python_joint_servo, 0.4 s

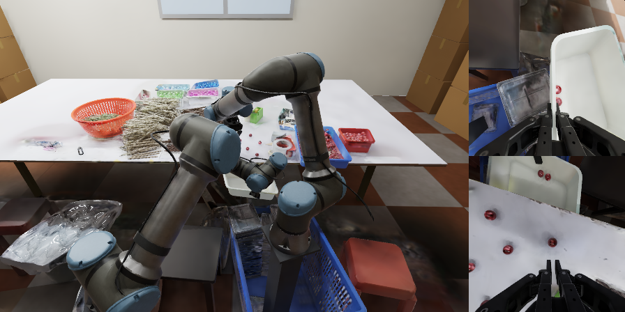R joints -75 -117 -99 -53 88 -163, 629 -279 45, 0 0 -100, 3 100 0, 10. L joints -148 -141 -87 -38 116 -124, 361 -304 -91, 43 20 -88, 84 -43 31, 7. Camera -499 77 782, 78 -26 -57, -32 -95 0
right.servo_j([-1.304, -2.047, -1.727, -0.921, 1.543, -2.847])
right.gripper.move(0.010)
left.servo_j([-2.588, -2.458, -1.519, -0.670, 2.023, -2.161])
left.gripper.move(0.007)

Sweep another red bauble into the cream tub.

right.servo_j([-1.300, -2.059, -1.768, -0.866, 1.543, -2.842])
left.servo_j([-2.587, -2.457, -1.519, -0.670, 2.023, -2.160])
left.gripper.move(0.000)
